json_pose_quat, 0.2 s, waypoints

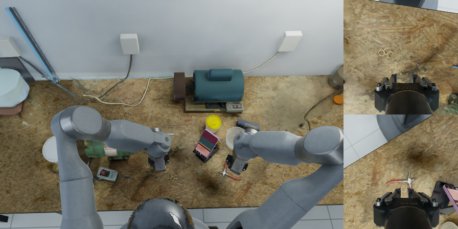R 325 -303 80, -1 1 -100, 51 86 0, 18. L 364 25 29, 0 -1 -100, -15 99 -1, 37. Camera -21 -16 1327, 45 -2 -89, -3 -100 0
{"right": {"position": [0.325, -0.303, 0.080], "rotation": [0.007, -0.264, -0.965, -0.004], "gripper": 0.018}, "left": {"position": [0.364, 0.025, 0.029], "rotation": [0.001, 0.077, -0.997, 0.004], "gripper": 0.037}}

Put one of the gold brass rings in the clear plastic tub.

{"right": {"position": [0.382, -0.332, 0.098], "rotation": [0.000, -0.380, -0.925, -0.003], "gripper": 0.012}, "left": {"rotation": [0.001, 0.078, -0.997, 0.004]}}
